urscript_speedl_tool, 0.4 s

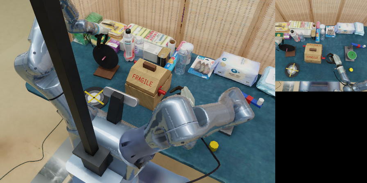R 146 838 702, -78 26 56, 57 -6 82, 31, tips -18 96 117, -36 120 140, -40 79 99, -55 78 85, -68 79 71. L -193 795 1011, -2 99 -14, 37 13 92, 39, tips -5 94 122, 12 123 147, 17 79 86, 33 80 75, 51 81 70. Camera 963, 0 76 65, 100 0 0

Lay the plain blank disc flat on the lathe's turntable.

speedl(in_tool([0.000, 0.000, 0.000, 0.00, 0.00, 0.00]), a=5) # right
rq_move(169) # right
set_thumb([0.000, 0.000, 0.000]) # right
set_index([0.000, 0.000, 0.000]) # right
set_middle([0.000, 0.000, 0.000]) # right
set_ring([0.000, 0.000, 0.000]) # right
set_little([0.000, 0.000, 0.000]) # right
speedl(in_tool([0.000, -0.003, 0.007, 0.00, 0.00, 0.00]), a=5) # left
rq_move(255) # left
set_thumb([-0.007, 0.015, -0.036]) # left
set_index([-0.003, -0.042, -0.015]) # left
set_middle([0.000, 0.000, 0.000]) # left
set_ring([0.000, 0.000, 0.000]) # left
set_little([0.000, 0.000, 0.000]) # left
